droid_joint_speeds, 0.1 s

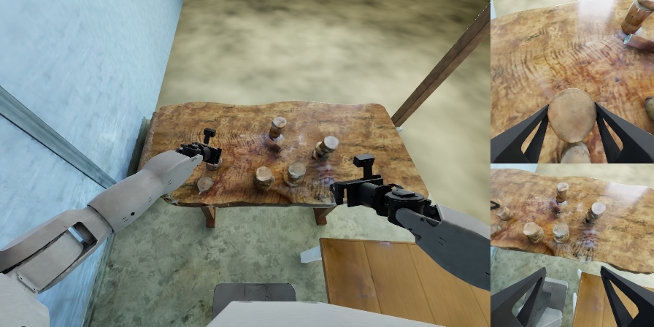R joints 9 -64 21 132 -83 -35 -47, 438 -255 278, 64 10 -76, 18 -98 1, 89. L joints 34 42 -59 -79 64 31 -13, 681 212 101, 60 -21 -77, -34 -94 0, 71. Torso joints -72. Head 0 58. Camera 161 60 849, 53 0 -85, 1 -100 0

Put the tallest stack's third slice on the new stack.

[0.00, 0.00, 0.00, 0.00, 0.00, 0.00, 0.00, 0.01, -0.01, -0.02, -0.04, 0.09, -0.04, -0.09, 0.06, 0.66, 0.000, 0.00, 0.00]
